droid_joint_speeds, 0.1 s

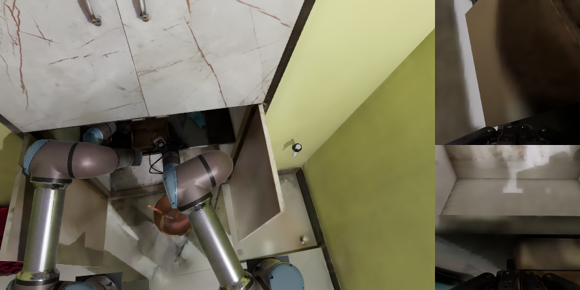R joints 113 -17 94 -218 -104 12, 671 55 785, 79 8 -60, -10 100 0, 6. L joints 81 -16 84 -210 -101 -81, 831 261 806, 75 -31 -59, -54 23 -81, 0. Camera 52 -32 2183, 38 -10 -92, -9 -99 7

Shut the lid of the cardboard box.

[0.00, 0.00, 0.00, 0.00, 0.00, 0.00, 1.00, -0.01, -0.19, 0.20, -0.01, 0.01, -0.01, 1.00]
